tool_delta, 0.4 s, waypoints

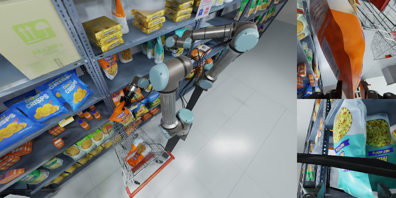R 293 592 1181, 41 31 86, -90 0 43, 87. L -230 872 541, -49 51 -71, 72 -21 -66, 33. Camera 844, 0 81 59, 100 0 0

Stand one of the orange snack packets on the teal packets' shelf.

R500500500500500500500 L388510335541462515467
